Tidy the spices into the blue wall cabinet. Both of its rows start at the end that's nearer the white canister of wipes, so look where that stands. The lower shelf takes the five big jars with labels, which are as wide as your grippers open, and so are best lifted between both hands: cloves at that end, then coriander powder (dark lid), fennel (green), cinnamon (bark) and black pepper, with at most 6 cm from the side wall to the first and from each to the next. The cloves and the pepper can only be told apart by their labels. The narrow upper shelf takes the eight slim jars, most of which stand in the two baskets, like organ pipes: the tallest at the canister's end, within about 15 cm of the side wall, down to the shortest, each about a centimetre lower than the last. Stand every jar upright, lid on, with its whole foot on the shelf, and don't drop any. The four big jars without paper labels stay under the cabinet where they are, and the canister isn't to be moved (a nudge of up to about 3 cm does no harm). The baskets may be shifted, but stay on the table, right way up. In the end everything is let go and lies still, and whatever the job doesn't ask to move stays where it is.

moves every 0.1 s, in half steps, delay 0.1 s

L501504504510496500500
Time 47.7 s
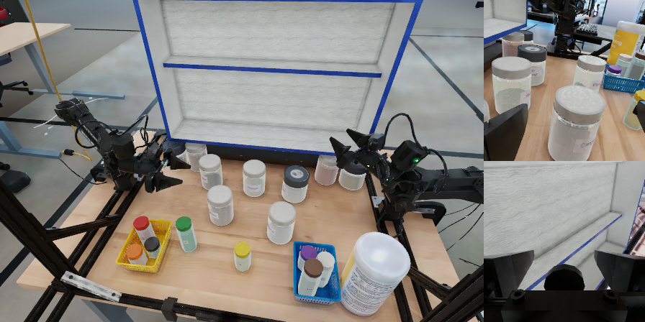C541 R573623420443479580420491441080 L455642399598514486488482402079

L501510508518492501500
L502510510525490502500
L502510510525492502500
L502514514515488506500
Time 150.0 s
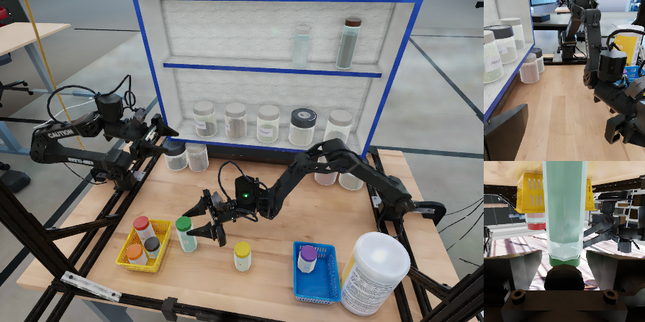C541 R456659364406501467533499406058 L446622413597518482482499402079

R489520494
R489518496
R491510497
R491508497
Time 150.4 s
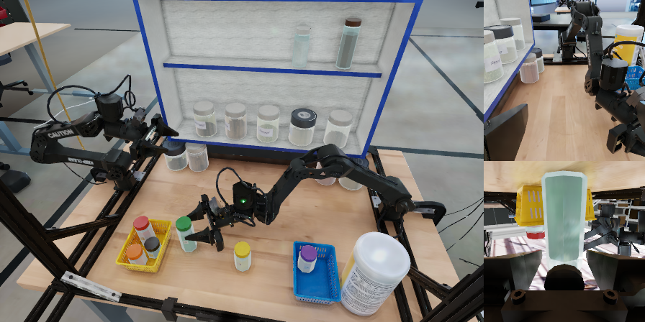C541 R455663363406500467533499406058 L446622413597518482482499402079

R492506499
R494508499
R498504498500500500469
R500500498500500500469
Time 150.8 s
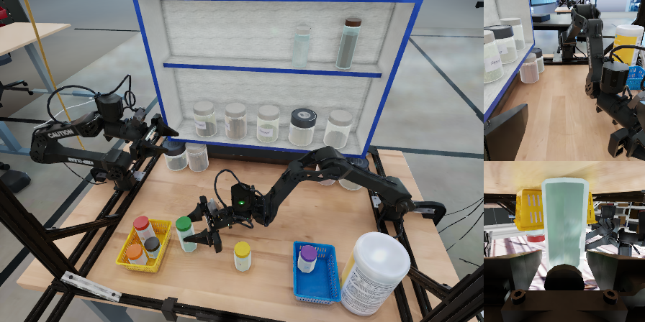C541 R453665363406500467533500406053 L446622413597518482482499402079

R500500498500500500479
R500500500500500500481
R500500500500500500481
R500500498500500500481
R500482500
R502464500
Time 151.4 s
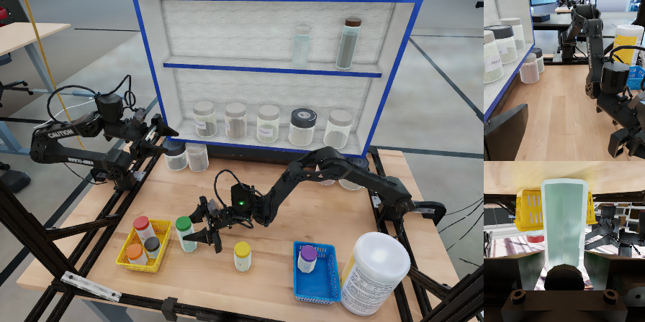C541 R453665362406501467533499406047 L446622413597518482482499402079

R502432500
R502412502
R502440500
R500476500
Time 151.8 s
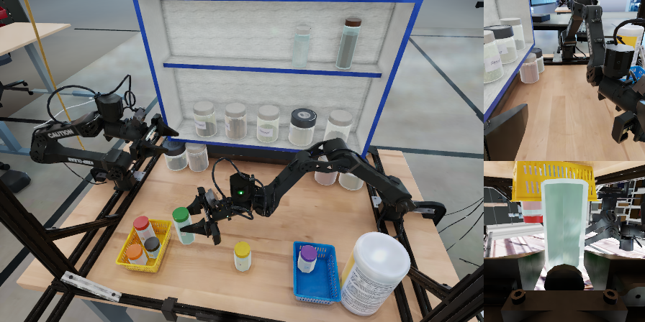C541 R453653362406501467533499406047 L446622413597518482482499402079

hold
hold
hold
hold
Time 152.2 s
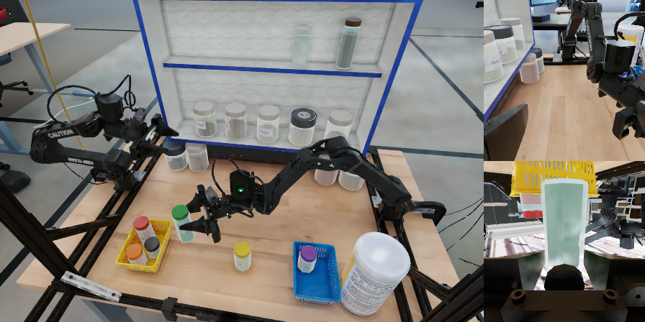C541 R453652362406501467533499406047 L446622413597518482482499402079

R528478512500512500490
R558460521498526500490
R580446530498536500490
R588440533498540500490
R593442538498542500490
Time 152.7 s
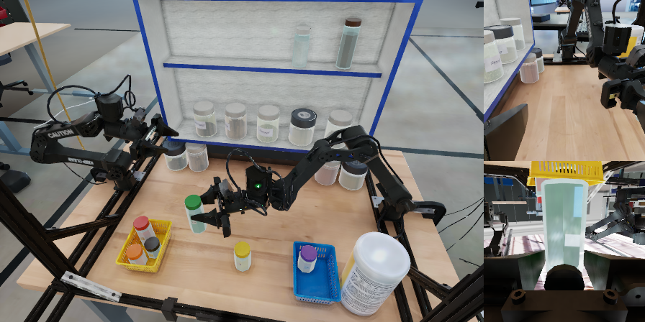C541 R465643366401501484516499401047 L446622413597518482482499402079

R591442538498542500490
R589442541498540498490
R589442541498540498490
R588442547498542500490
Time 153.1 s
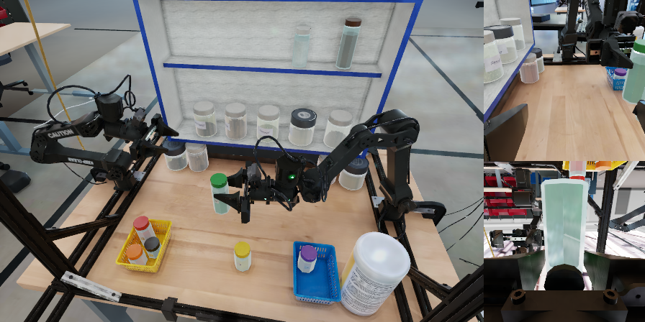C541 R482630374401501512488500401047 L446622413597518482482499402079

R587440549498542500490
R585440551498540498490
R584440556498540498490
R582440558498542498490
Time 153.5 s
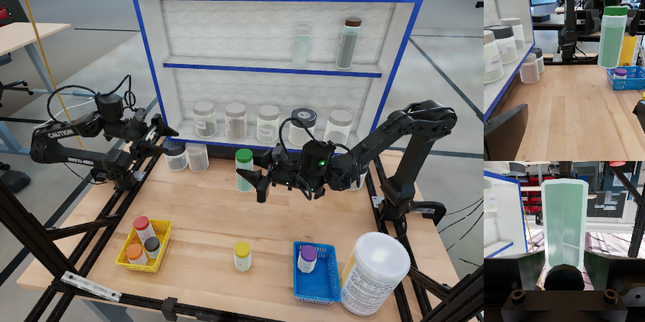C541 R499617384408500540460500408047 L446622413597518482482499402079

R580440558498542500490
R578440561498542500490
R576436561498540500490
R575436563498540498490
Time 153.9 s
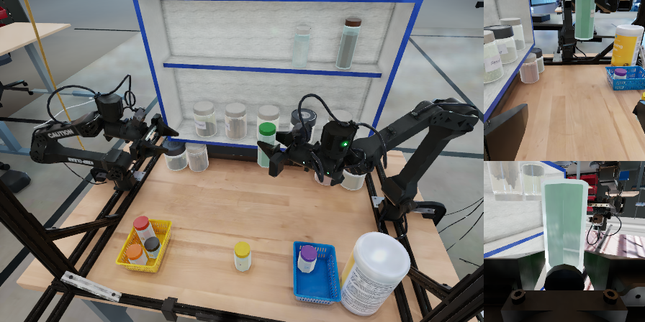C541 R514604395423500564436500423047 L446622413597518482482499402079

R575436565498542500490
R573436567498542500490
R571436568498540500490
R568436570500540500490
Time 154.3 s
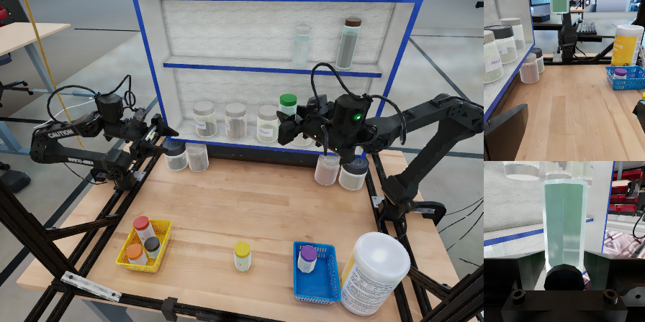C541 R528591409444500583417500444047 L446622413597518482482499402079

R566436571500540500490
R566436573500542500490
R564436573500540500490
R562436575498540500490
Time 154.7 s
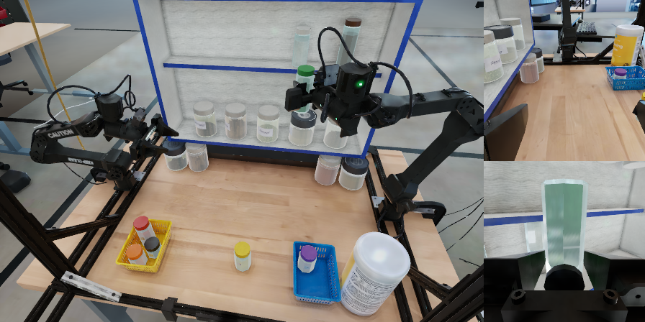C541 R541577423469500595405499469047 L446622413597518482482499402079

R558436574498540500490
R558436576500542500490
R555438576500542500490
R555436576500540500490
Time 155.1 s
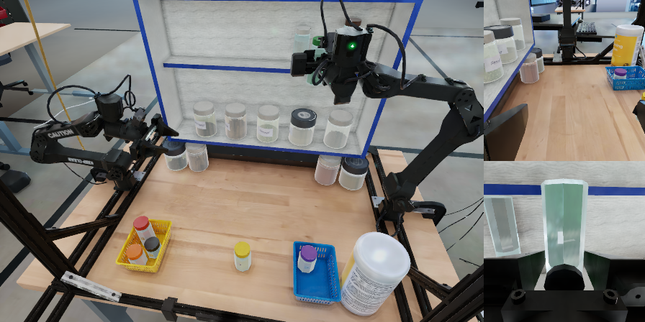C541 R552564439497500600400499497047 L446622413597518482482499402079

R553436577500540500490
R531462546500524500490
R510488515500508500490
hold
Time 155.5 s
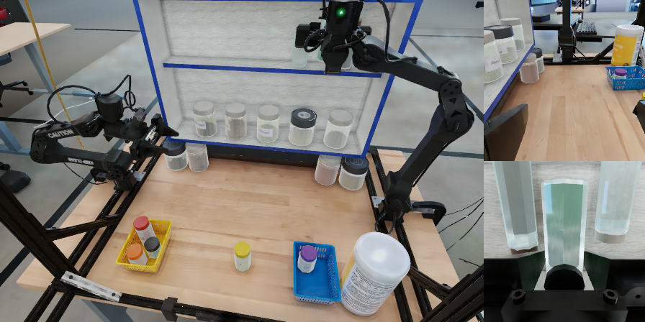C541 R560555451519500598402500519047 L446622413597518482482499402079

hold
hold
hold
R502506510
R503508520
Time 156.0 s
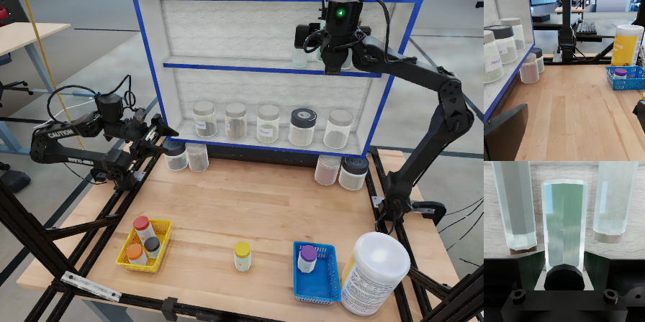C541 R560555451519500598402500519047 L446622413597518482482499402079

R504510526
R506508523
R504512524
R504512524
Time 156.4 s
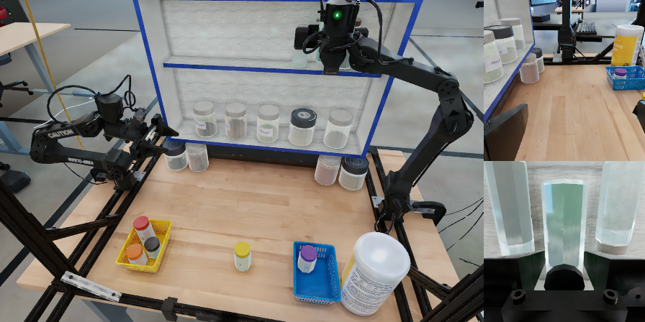C541 R561557456519500598402500519047 L446622413597518482482499402079

R504512524
R504512524
R503516518
R502518512
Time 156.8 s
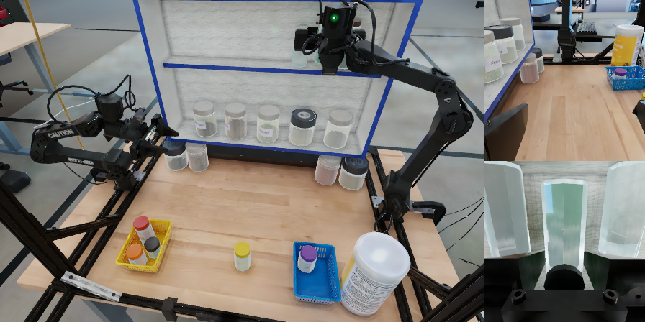C541 R562560461519501598402500519047 L446622413597518482482499402079

R501516506
R499512504
R500508502
R502508502
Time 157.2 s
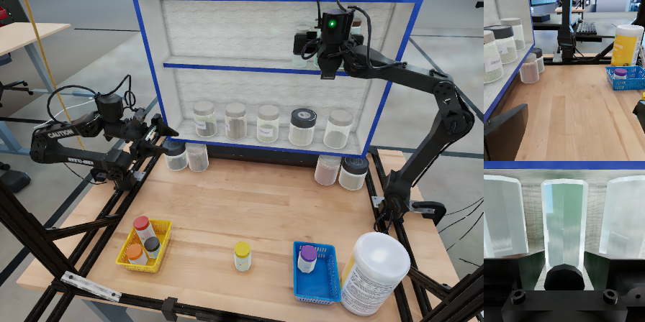C541 R562563462519501598402500519047 L446622413597518482482499402079

R502504500502500500514
R500500500502500500512
R500500500500500500510
hold
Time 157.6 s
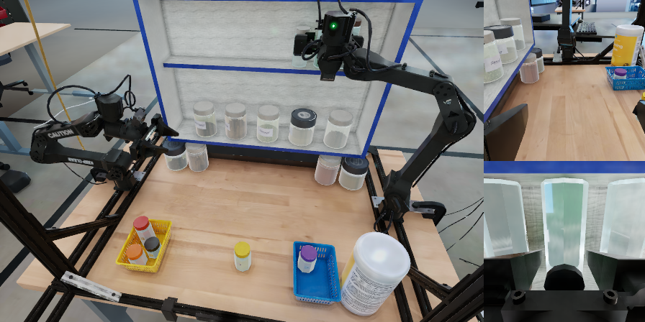C541 R562564462518500598402499518058 L446622413597518482482499402079

hold
hold
R496492488
R494484475
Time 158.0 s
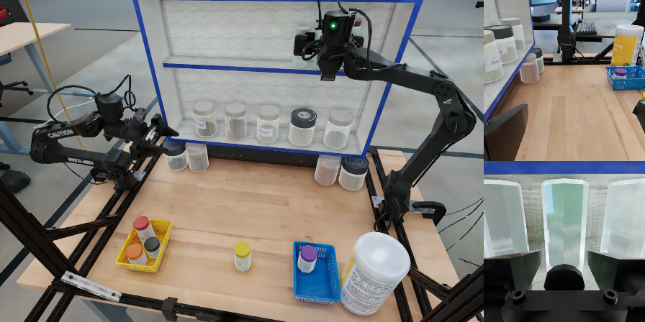C541 R562563462518500598402499518058 L446622413597518482482499402079

R495472458
R494466448500498500500
R493470459500482500500
R496480472500470500500
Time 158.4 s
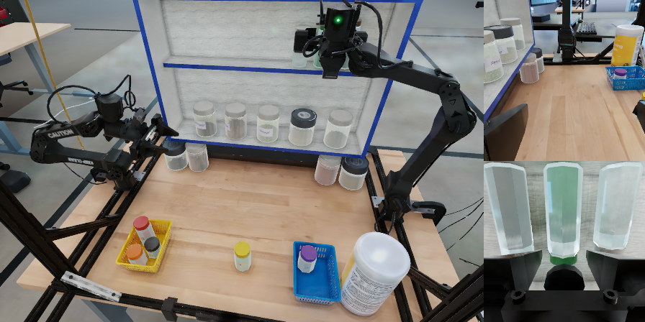C541 R560558454516500599401499516058 L446622413597518482482499402079

R493486481500464500500
R491488481502464498500
R493486481502462498500
R493484479502462500500
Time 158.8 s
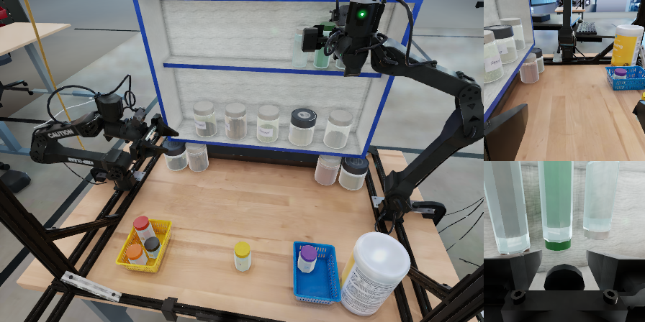C541 R559555449492500600400499492058 L446622413597518482482499402079

R493486479500464500522
R493488479502464500522
R496492486500478500514
R499498496500492500500
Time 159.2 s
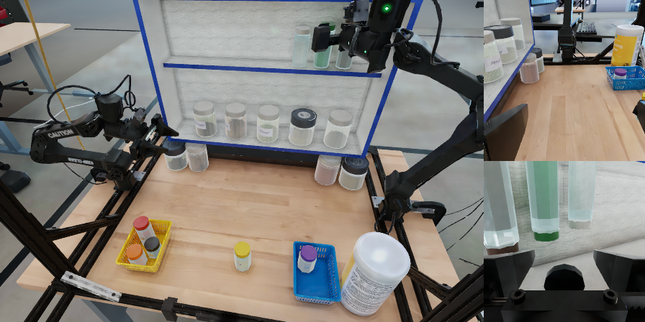C541 R558552445468500595405499468079 L446622413597518482482499402079

hold
hold
hold
hold
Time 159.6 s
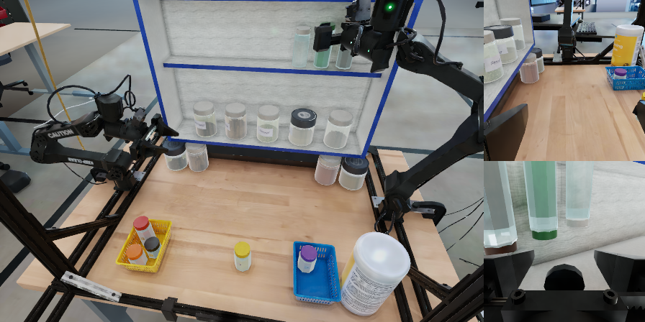C541 R558552445467500594406499467079 L446622413597518482482499402079

R498506498499498496500
R498518488497490492500
R494540477494476485500
R494562462491466479500
R494582450486458474500
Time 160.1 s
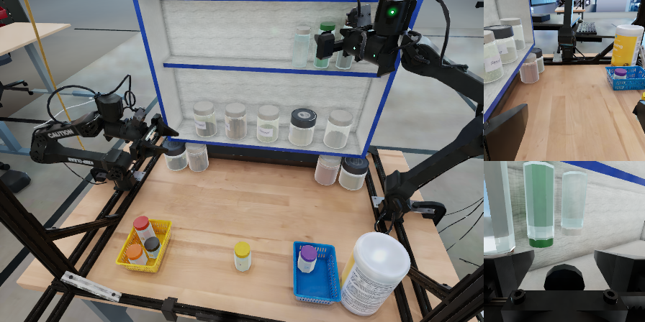C541 R557557442457506590410504457079 L446622413597518482482499402079

R498596436482452473500
R504610424476450473500
R509618414474450474500
R517616412472454476500
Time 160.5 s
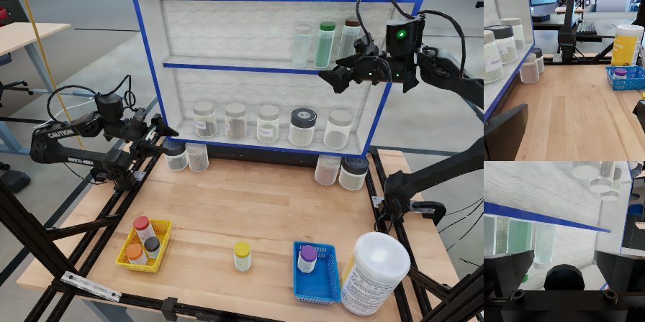C541 R558577428434528570430510429079 L446622413597518482482499402079

R521606414473458480500
R524590423473464484500
R521570438478472487500
R514540461487484492500
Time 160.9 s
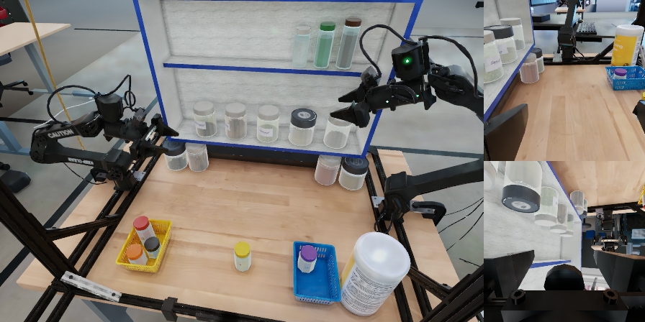C541 R563597411423548542453502412079 L446622413597518482482499402079

R506516485495494497500
hold
hold
hold
